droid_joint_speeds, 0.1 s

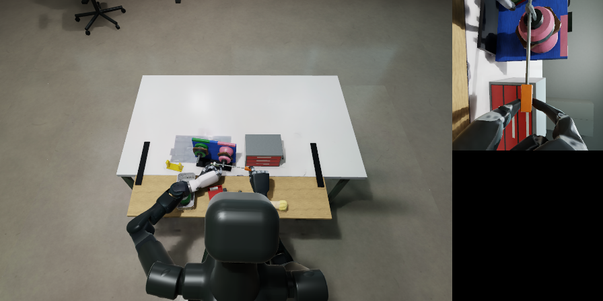R joints -21 1 13 12 -78 5 -32, 525 -56 125, 90 31 -30, 32 -1 95, 12, tips 8 95 172, 9 129 185, -5 90 119, -23 94 124, -42 95 121. L joints -43 37 -49 18 127 10 33, 553 115 91, 99 -11 -10, -11 -99 -1, 39, tips -14 106 165, -14 169 173, 1 110 113, 22 112 112, 38 116 113. Camera -89 12 1257, 53 4 -85, 4 -100 -1

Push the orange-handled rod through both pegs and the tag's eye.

[-0.10, 0.19, 0.07, 0.18, -0.12, 0.14, -0.06, 1.00, 0.000, 0.000, 0.000, 0.000, 0.000, 0.000, 0.000, 0.000, 0.000, 0.000, 0.000, 0.000, 0.000, 0.000, 0.000, 0.00, 0.00, 0.00, 0.00, 0.00, 0.00, 0.00, 1.00, 0.000, 0.000, 0.000, 0.000, 0.000, 0.000, 0.000, 0.000, 0.000, 0.000, 0.000, 0.000, 0.000, 0.000, 0.000]
